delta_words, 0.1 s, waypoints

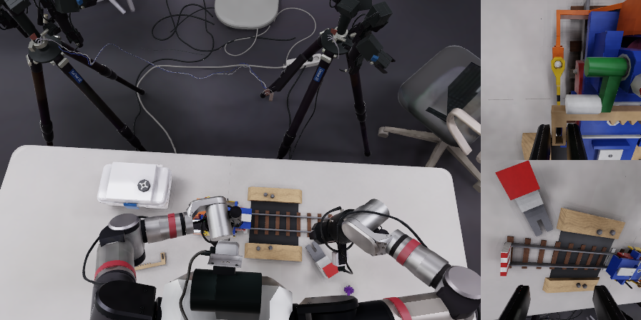R 255 1164 204, -27 96 2, -95 -26 -17, 60. L -72 1270 227, -1 100 0, 9 0 100, 14. Camera 1358, -1 93 37, 100 1 0

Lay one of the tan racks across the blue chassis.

R right 0 tipaway 0 open 2 L left 1 down 5 near 1 ccw 1 close 14
